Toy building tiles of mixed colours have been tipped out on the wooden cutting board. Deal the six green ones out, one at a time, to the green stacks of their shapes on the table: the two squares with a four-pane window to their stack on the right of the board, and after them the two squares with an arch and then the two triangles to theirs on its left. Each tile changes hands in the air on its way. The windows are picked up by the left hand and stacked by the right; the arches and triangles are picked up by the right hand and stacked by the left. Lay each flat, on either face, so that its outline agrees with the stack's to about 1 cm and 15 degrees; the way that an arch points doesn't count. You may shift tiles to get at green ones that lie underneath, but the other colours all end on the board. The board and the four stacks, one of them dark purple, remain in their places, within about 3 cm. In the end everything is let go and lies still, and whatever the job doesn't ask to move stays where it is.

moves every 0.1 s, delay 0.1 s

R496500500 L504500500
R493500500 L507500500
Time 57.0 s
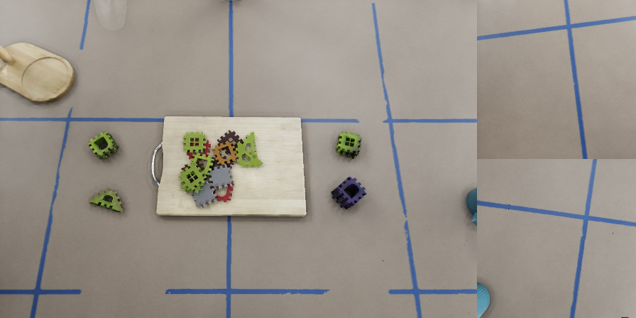C570 R688655320500600497599500514088 L284649301497600496599502487088

R474500501 L526500498
R457500502500501500500 L543500497
R432500502500502500500 L568500495501499500500
R413500503501503500500 L588500494
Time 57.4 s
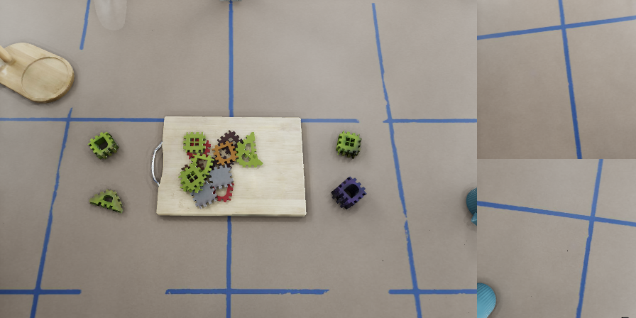C570 R683655320500600497599501514088 L289649301497600496599502487088

R397499504501504500500 L603500493501498500500
R388499504501504500500 L612499492
R383499504501504500500 L617499491501497499500
R381500503501504500500 L619499491
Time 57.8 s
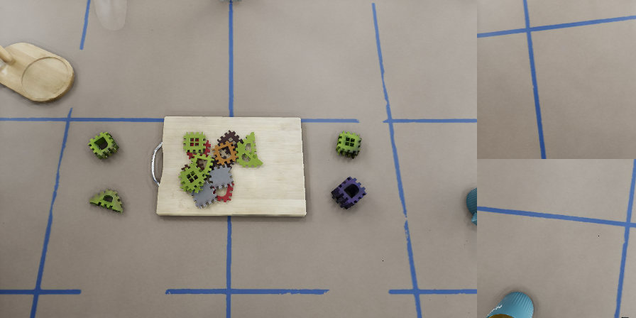C570 R660655321500600498599500511088 L312649300497600496599502488088

R380500503501504500460 L620499491501497499460
R380500503501504500460 L620500491501498499460
R379500503501504500460 L621499491501498499460
R379500503501504500490 L621499491
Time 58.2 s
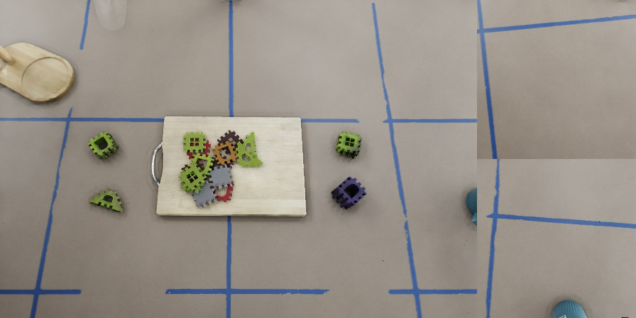C570 R632655322500600499600500508082 L341649298498600497600502490080

R379506503501504500468 L621499490501498499473
R379511502501504500485 L621499490501498499488
R379521502500504500500 L621500490
R379530502500504500500 L621500490501497500500
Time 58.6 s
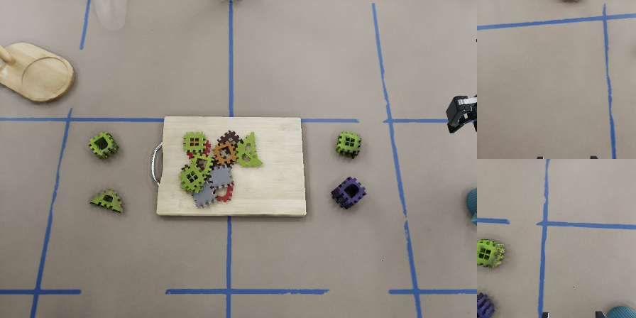C570 R603656323500600499600500505047 L370649296498600497600501492047

R385536502500504500500 L621500490
R390538502501503500500 L621499490
R411533502 L621499490501497499500
R430526501 L621499490
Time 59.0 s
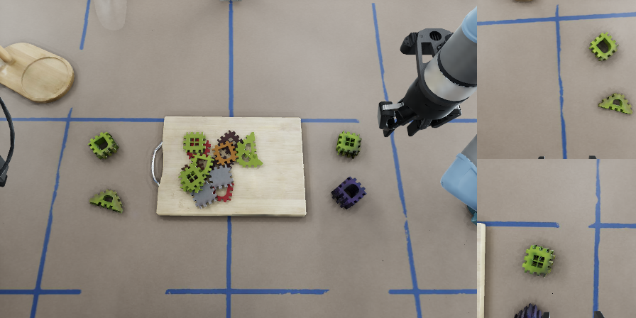C570 R575664324500600500600500501045 L399649294498600498600502494045

R454517501 L621499490
R472511500 L620499490501498499500
R485506500 L620502490501498500500
R492503500 L620504490501497500500
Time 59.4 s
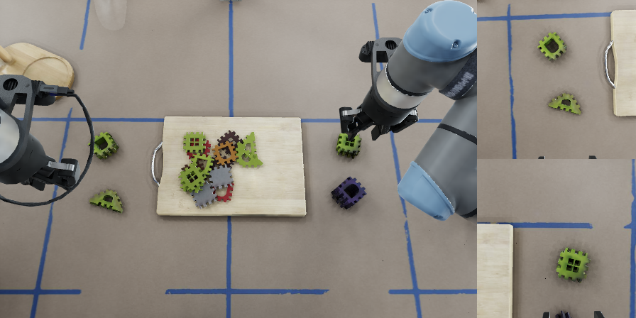C570 R562668324500600500600500501045 L427649292499600499600501495045

R496502500 L621513490
R498501500 L621522490
L620531490500498499500
L619539491501498499500
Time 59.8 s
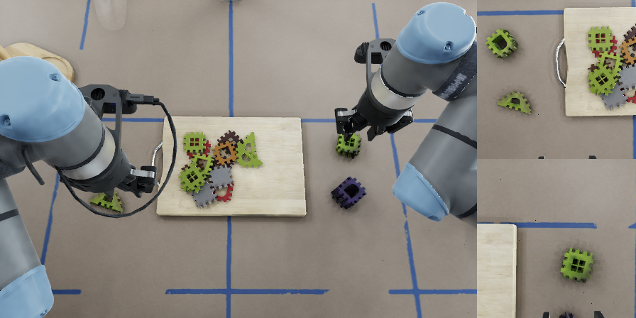C570 R561669324500600500600500501045 L456652290499600499600501497045

L606538492
L593536493
L568527494
L547518495500499500500
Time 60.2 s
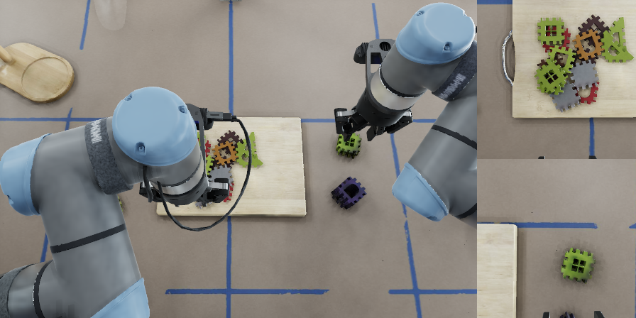C570 R561669324500600500600500501045 L482662288500600500600500499045

L528511497
L515505498
L508502499
L504501500
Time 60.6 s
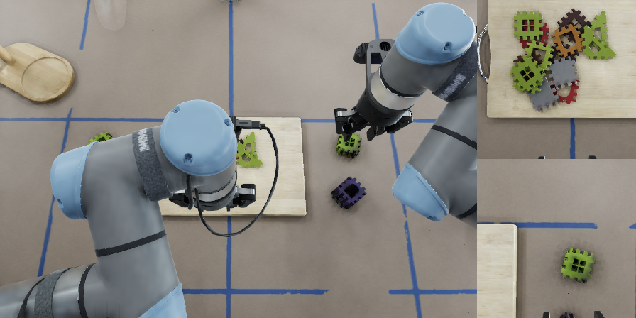C570 R561669324500600500600500501045 L490665287500600500600500499045

L503500500
hold
hold
hold
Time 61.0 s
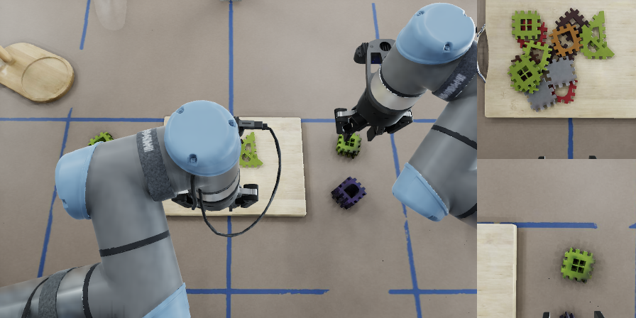C570 R561669324500600500600500501045 L491665287500600500600500500045

hold
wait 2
L499500500500500500475
L499500500500500500475
L499500500500500500475
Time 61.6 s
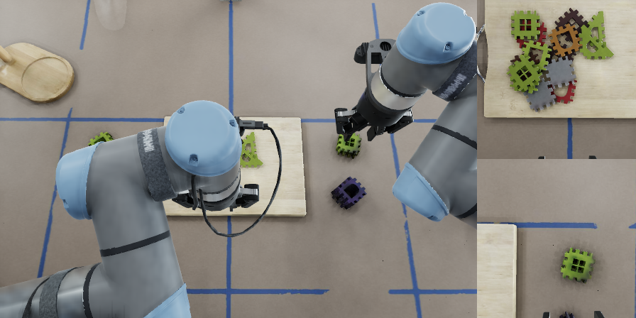C570 R561669324500600500600500501045 L491665287500600500600500500045

hold
L499500500500500500490
hold
hold
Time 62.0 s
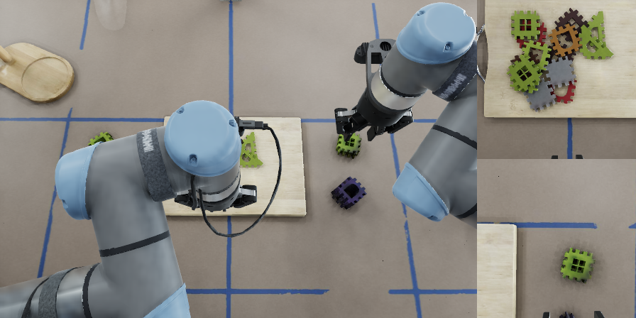C570 R561669324500600500600500501045 L491665287500600500600500500020

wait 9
L499502503
L498503506
L491512521
L484520535
L475532556500499500540
L468541572500499500540
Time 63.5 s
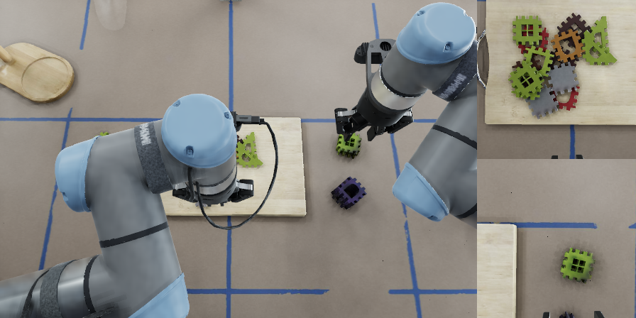C570 R561669324500600500600500501045 L489667291500600500600500500020

L463546582500499500540
L460549587500499499540
L464544578500499499526
L468537567500499499511
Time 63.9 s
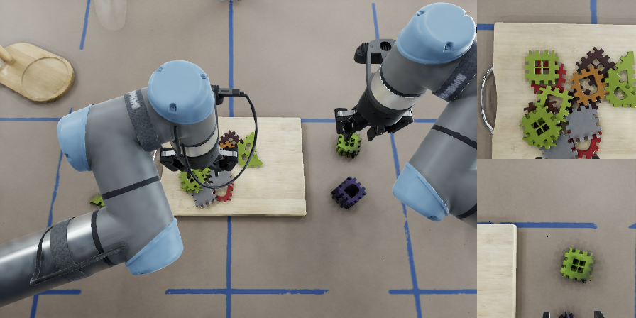C570 R561669324500600500600500501045 L482677310500600500600500500056

L477526547
L485517530
L492509517
L497504508
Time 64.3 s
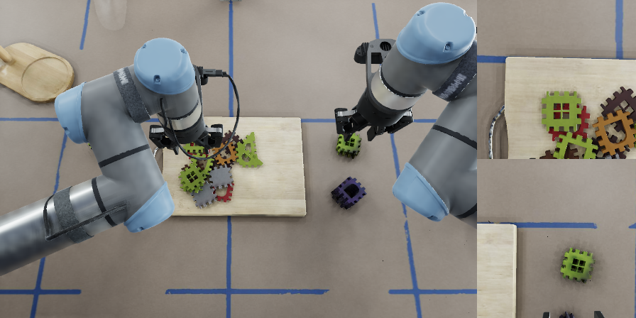C570 R561669324500600500600500501045 L475685322501600500600499501062

L499502504
L500501502
hold
hold
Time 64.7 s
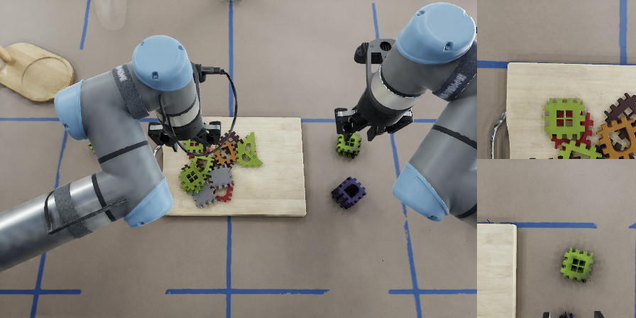C570 R561669324500600500600500501045 L475686324501600500600499501062

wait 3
L500503502
L500506505
L500517515
L500527524
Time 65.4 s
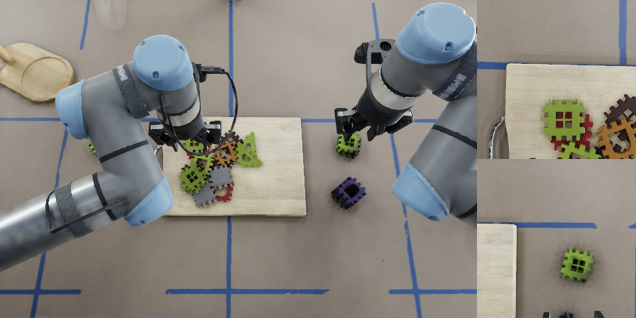C570 R561669324500600500600500501045 L475686325501600500600499501062

L500531526
L499533525
L499528518
L499524511
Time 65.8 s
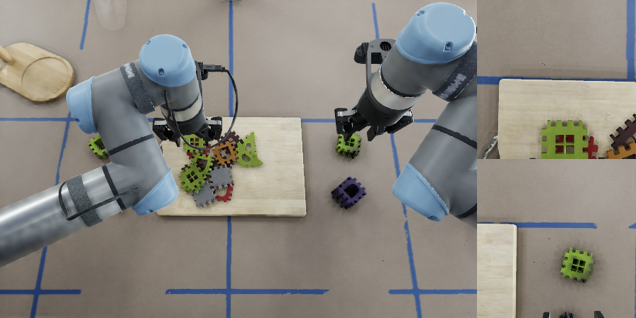C570 R561669324500600500600500501045 L475693330501600500600499501062

L500517506
L500511503
L500507501
L500504500
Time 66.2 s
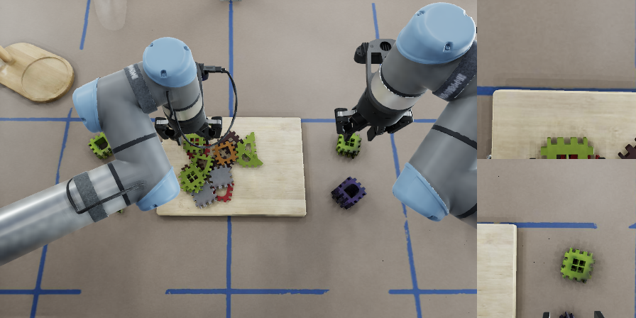C570 R561669324500600500600500501045 L475697332501600500600499501062

L500503499499500500472
L500502499499500500472
L501501499499500500472
hold
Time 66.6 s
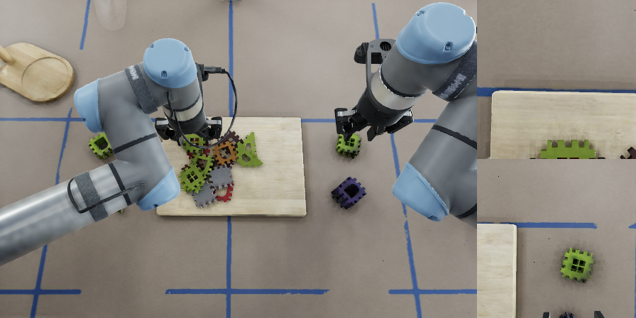C570 R561669324500600500600500501045 L475698333501600500600499501054

L500500499500500500487
L500500500500500500487
L499500500500500500487
hold
R498498500499501502500 L500489499501501499490
R496497499499501503500 L501478499502502498490
R487490496498502511500 L504466496507507491490
R479482494497503519500 L507457494512511485490
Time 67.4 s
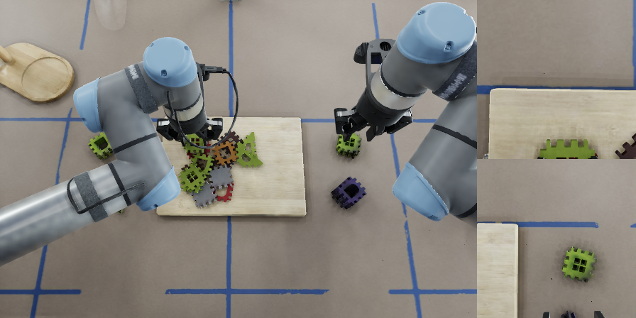C570 R560669324499600500600501500045 L475696332502600500600498500047

R467472491496505530500 L512446491519518477490
R456463488495505539500 L517439487524523470490
R449457485494506545516 L521433483528527464490
R446453483493506549516 L524429479531530461490
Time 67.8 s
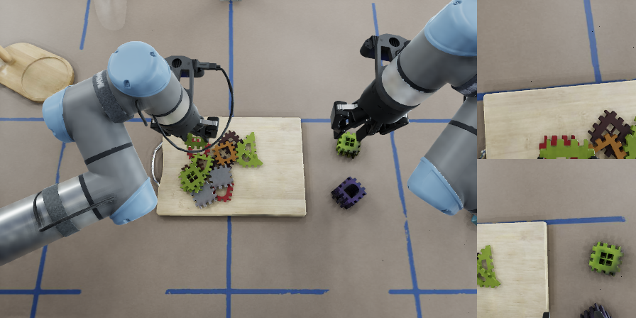C570 R552663323476597498597523497045 L478685330520597511597482486047

R445450482492506551516 L525426477532531459490
R445448481492506552516 L525424476533532458490
R445447480492506553506 L524423475533532458490
R444446479492506555500 L523423475533532458490
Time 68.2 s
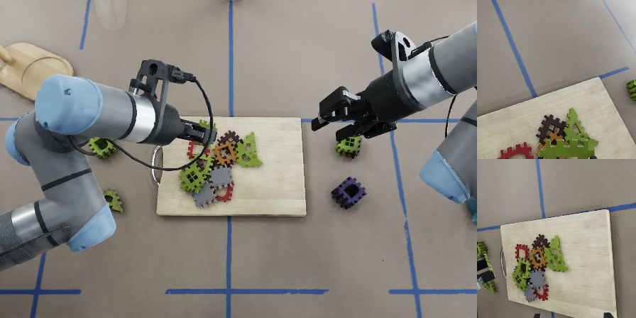C570 R538653320440580496580559490062 L485668325555580525580460455047

R441443478491506557500 L522423475533532458490
R438442477491506559500 L521425475533531458490
R439441477491506560500 L520425474533531458490
R440440477490506560500 L520424475533531458490
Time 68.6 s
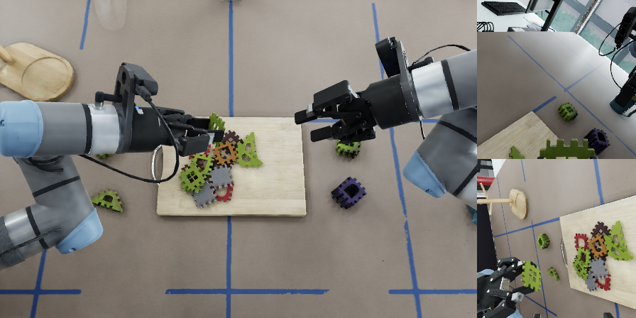C570 R526642316415552497552584484062 L491650319585548523547453425047

R450447479491505552500 L518431477531529461490
R461457483492504542500 L515438479528526465490
R476471488494502528500 L510453484521520474490
R486482493496501517500 L507467489515514481490
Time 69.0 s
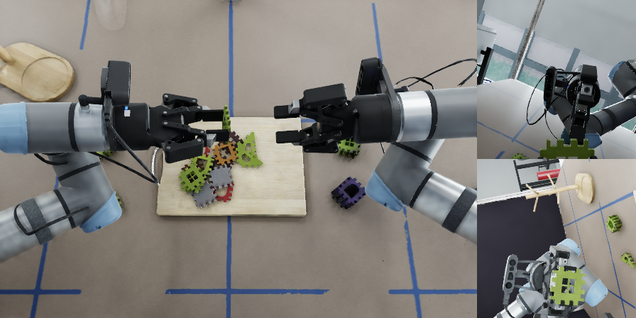C570 R513630312401511499511597476062 L496634313599513508513465407047

R492491496498501509500 L503479494509508489490
R496495498499500505500 L501488497505504494490
R498498499 L500493499503502497490
L500496500
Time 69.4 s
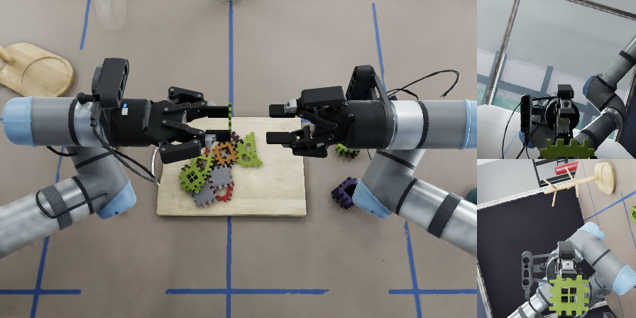C570 R510626310400500500500597474062 L498628311600501500500473404047

L500498501
L500498502
L500499502
hold
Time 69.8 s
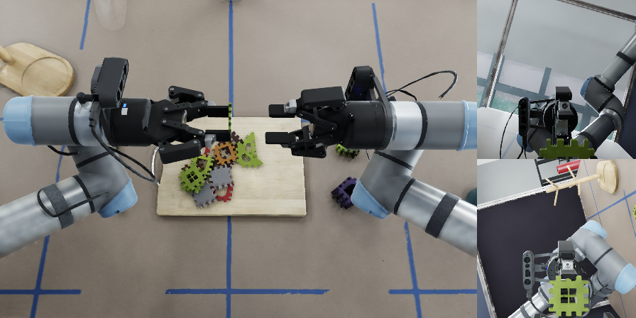C570 R510626310400499499499596474062 L498627311600500499499474403047

hold
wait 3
R496500500
R492500501
R478499502501501499500
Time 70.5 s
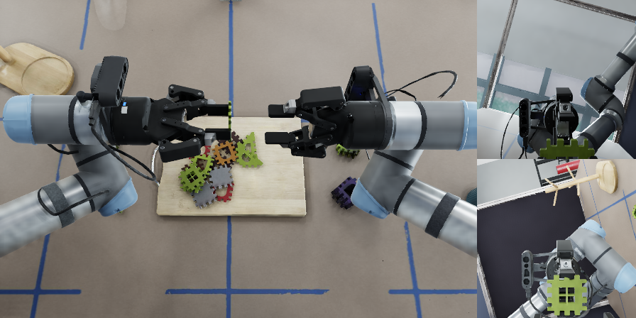C570 R510626310400499499499596474062 L498627311600500499499474403047

R464499504
R459500504
R458500504
R466500503
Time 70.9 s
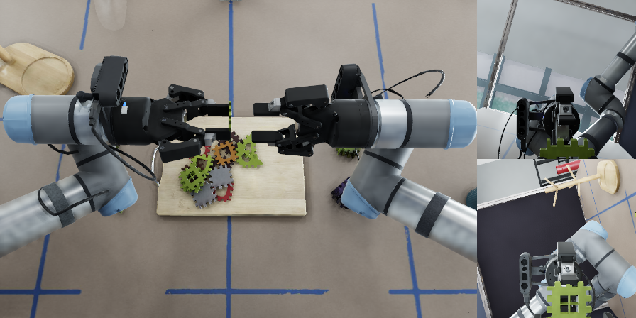C570 R503626311400500500500597474062 L498627311600500499500474403047

R474500502
R483500501
R490500500
R495500500500501500473
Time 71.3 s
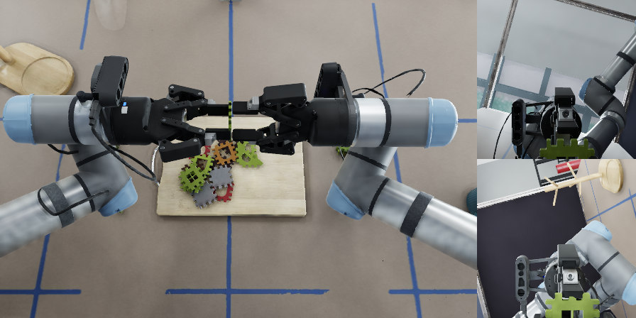C570 R496626312400500500500597475062 L498627311600500499500474403047

R497500500500501500473
R498500500500501500473
hold
R500500500500500500484
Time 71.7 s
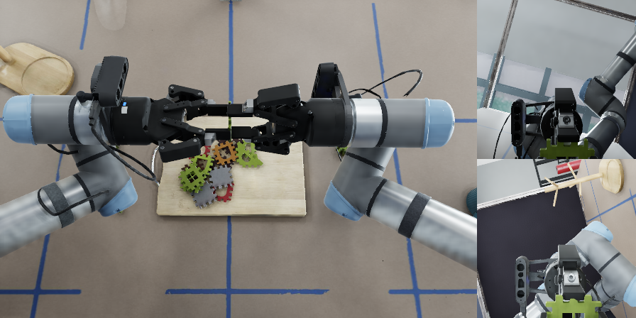C570 R495626312400500501500597475049 L498627311600500500500474403047

R500500500500500501488
R500499500500500500488
R500499500500500500488
L500500500500500500515
L500500500500500500515
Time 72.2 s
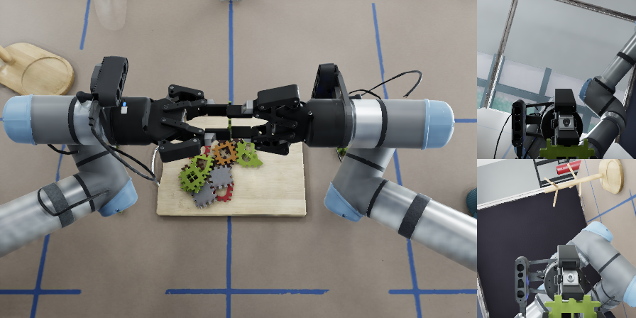C570 R495626312400500501500597475047 L498627311600500500500474403047

R511501500 L490502499500500501515
R522503501500500498490 L480504499499500502515
R537515503500500489490 L473514498498498511506
R549526506500500480490 L468524498496496519500
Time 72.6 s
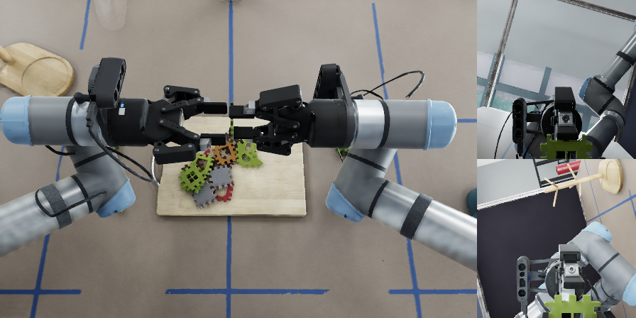C570 R497626311400501501500597475047 L496627311600501499500474403062

R560543509500499467490 L466541496494494532500
R569556512500499456490 L465554494493492542500
R577566514500499448490 L464565493491490550500
R583572514500499443490 L463571491490489555500
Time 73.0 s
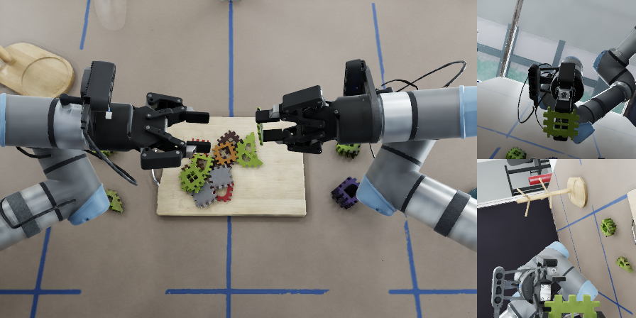C570 R510636313403524501524594475047 L489636310597524504511471405061

R587575514500499440490 L461574490490489558500
R590576514499499439490 L460576488489489559500
R592577513499499438490 L459578486489489560500
R594578513499499437490 L457579485488489562500
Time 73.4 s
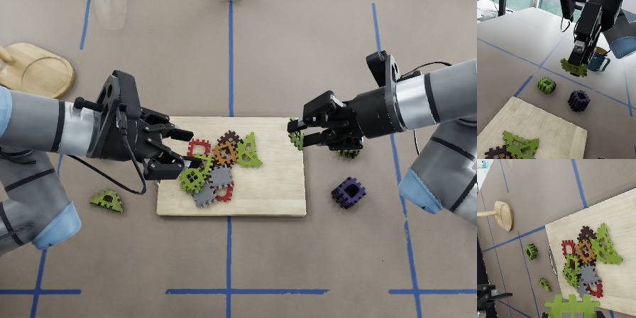C570 R528653318425566501563573476047 L481653309577564508532473409061

R596579513499499436490 L456579485488488562500
R599579513499498434490 L455578485488488563500
R590571510498498441490 L461567486490490556500
R580561507498498448490 L465556487491492548500
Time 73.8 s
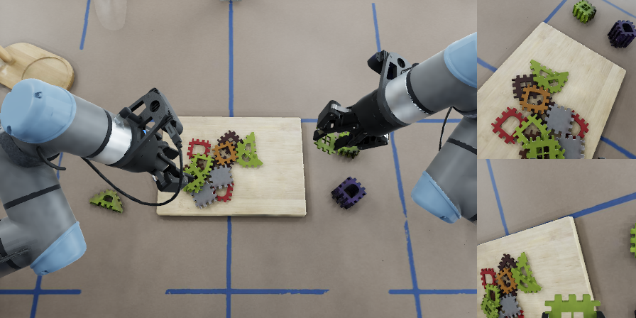C570 R546670322461592502589538475047 L473671306539592507551484415061

R559542503498498462490 L474538490494495535500
R539525501499498475490 L483523493496497522500
R522513500499499486490 L490512496498498512500
R511506500500499493490 L496505499499499506500
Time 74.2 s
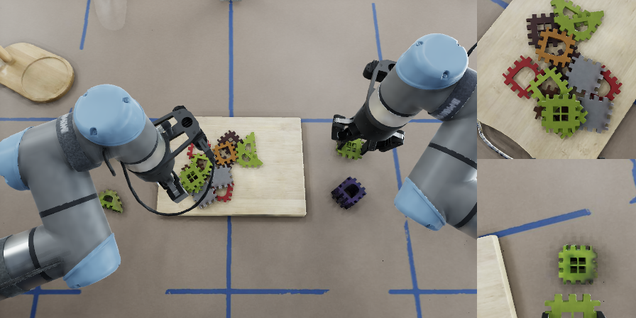C570 R562682323495600500597505476047 L466682304507600502558497419061

R505503500500500497490 L498502500
R502502500
hold
hold
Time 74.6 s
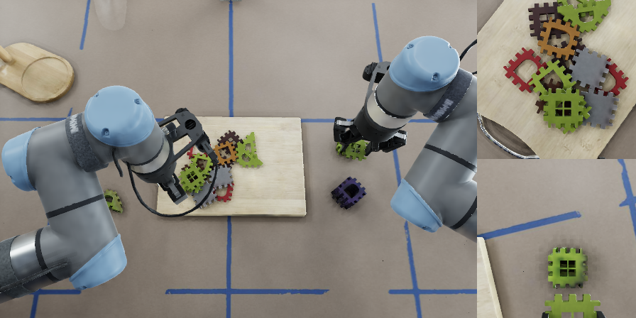C570 R564683323500600500597500477047 L465683303503600502559499419061

hold
hold
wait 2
R500502503 L503503502
R502505506 L505505504501500499500
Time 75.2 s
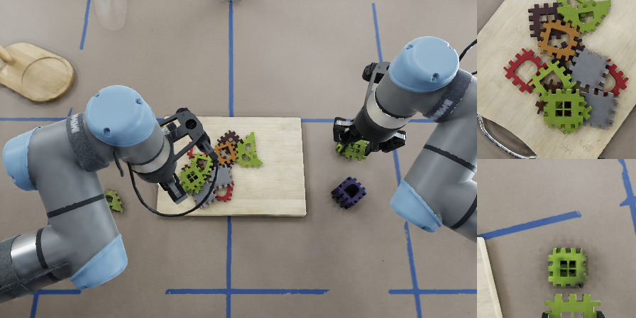C570 R564683323500600500597500476047 L465683304504600502559499419061

R504515517 L514515511502500497500
R507524527 L523524517504501496500
R508529530 L527530520504501495500
R508531530 L529533521504501495500
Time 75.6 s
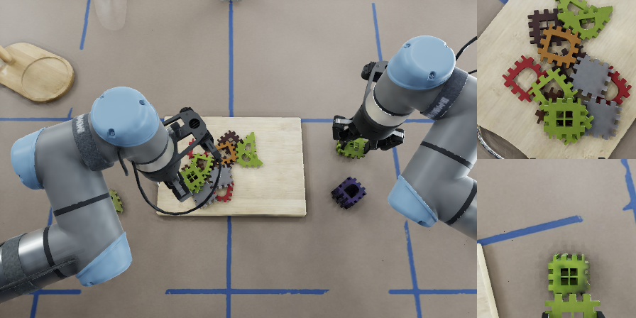C570 R564686326500600500597500476047 L468686306505600503559499419061

R506527522 L522530516503500496500
R504523515 L516526511502500498500
R503516509 L509519506
R502511505 L505514503
